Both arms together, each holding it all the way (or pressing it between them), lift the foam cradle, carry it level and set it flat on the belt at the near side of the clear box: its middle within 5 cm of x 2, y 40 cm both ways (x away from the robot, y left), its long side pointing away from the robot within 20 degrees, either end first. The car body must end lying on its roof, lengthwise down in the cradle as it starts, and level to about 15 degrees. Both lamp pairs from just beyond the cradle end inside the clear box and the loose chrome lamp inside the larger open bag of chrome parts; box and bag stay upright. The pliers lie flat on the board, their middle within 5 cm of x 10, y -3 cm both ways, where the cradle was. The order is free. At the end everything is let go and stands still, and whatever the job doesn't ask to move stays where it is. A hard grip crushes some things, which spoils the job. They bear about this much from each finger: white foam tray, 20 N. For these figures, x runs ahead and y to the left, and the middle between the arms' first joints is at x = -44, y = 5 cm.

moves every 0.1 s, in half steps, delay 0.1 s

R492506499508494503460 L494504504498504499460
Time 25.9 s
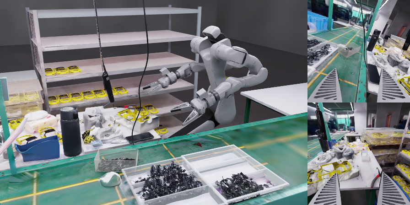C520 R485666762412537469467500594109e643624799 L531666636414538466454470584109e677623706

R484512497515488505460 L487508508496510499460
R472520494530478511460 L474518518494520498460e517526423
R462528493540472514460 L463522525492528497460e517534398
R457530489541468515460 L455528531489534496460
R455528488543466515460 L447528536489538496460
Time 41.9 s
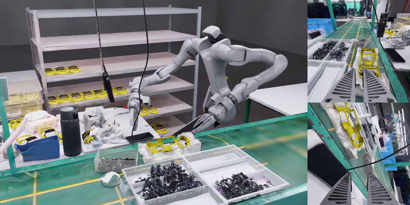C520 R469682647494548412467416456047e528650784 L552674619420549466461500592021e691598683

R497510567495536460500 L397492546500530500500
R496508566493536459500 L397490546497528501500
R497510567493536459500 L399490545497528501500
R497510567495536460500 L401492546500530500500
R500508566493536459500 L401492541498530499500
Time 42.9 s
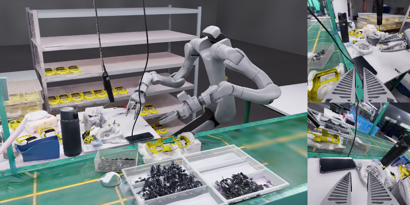C520 R464680679471547417408461510047e554662796 L504674645414551507506498600021e661630639

R501502562493536459500 L409494548498494499500
R500500559491536459500 L411494549498490499500
R499502561491536459500 L411492549500490500500
R498502561491536461500 L410490551502490501500e373564512
R492502588493538476500 L410492551502490501500e372552518
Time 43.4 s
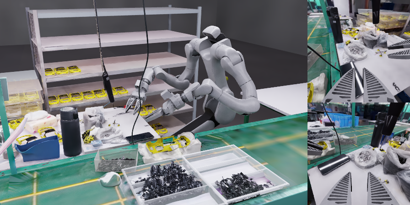C520 R461679696462554425409495542047e564664792 L483677661416554501499496600021e632648637

R486504616497542490500 L411494549500490500500
R488514629499546496500 L410496555502490501500
R489518632501546496500 L410496557502490501500
R489520632502544494500 L412498556503490499500e392520553
R487518633502546494500 L413500558503490499500e397512557
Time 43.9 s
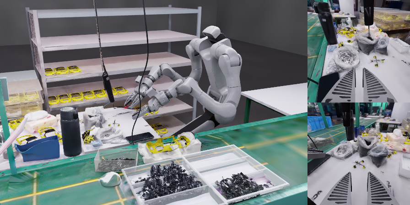C520 R456680727438554444432499574047e579664788 L463680676418556494490496599021e603657648

R485516633501546496500e562492456 L412498558504490501500
R485516633499546496500 L413498560504490499500
R485516631499546496500 L413500558503490499500
R485516633499546497500 L414500563503490499500e419488584
R484518628499544497500 L426508548503492499500e439488576
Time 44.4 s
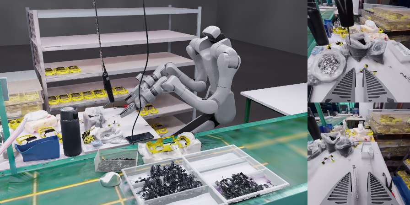C520 R450682761421556473467499594047e589663778 L442683689420558487481495598021e582657662

R482518621501544498500 L439516553506496500500
R478532581501530498500 L455530526
R474546544498514499500 L465538509
R476548519 L475536498
R479542499 L483528494e495498507
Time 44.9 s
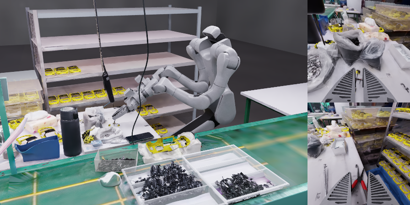C520 R445692780418557491488499599047e590661769 L432692696420559487479492597021e573655670

R489524496 L491512495e499500510
R496506501e500502506 L497504503
Re499502510
R501502504
R503504503 L498496499
